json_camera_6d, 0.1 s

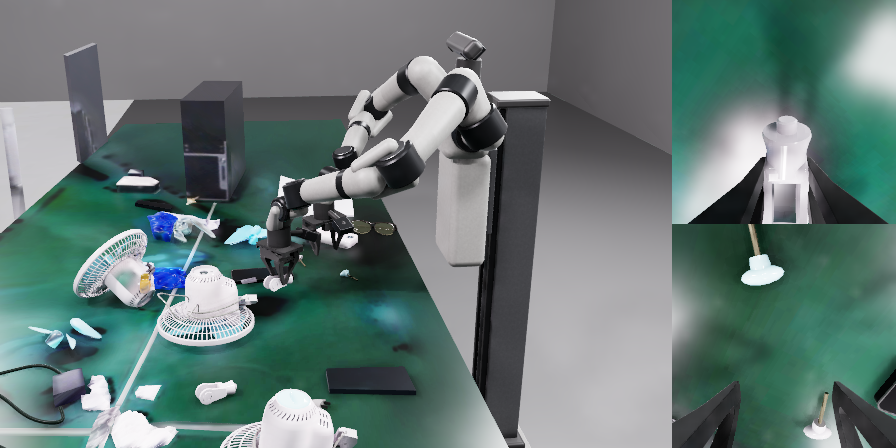R -27 64 2044, 4 93 36, -84 23 -50, 57. L -133 132 1862, 1 94 34, 71 23 -67, 24. Camera 824, 0 -94 -34
{"right": {"position": [-0.027, 0.064, 2.044], "rotation": [0.547, 0.283, -0.788, -0.836, 0.231, -0.498], "gripper": 0.057}, "left": {"position": [-0.133, 0.132, 1.862], "rotation": [0.704, -0.246, 0.666, 0.710, 0.229, -0.666], "gripper": 0.024}}

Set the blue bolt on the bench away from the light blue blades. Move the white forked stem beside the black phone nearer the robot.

{"right": {"position": [-0.053, 0.048, 2.063], "rotation": [0.465, 0.311, -0.829, -0.884, 0.217, -0.415], "gripper": 0.063}, "left": {"position": [-0.104, 0.135, 1.847], "rotation": [0.692, -0.246, 0.679, 0.722, 0.234, -0.651], "gripper": 0.000}}
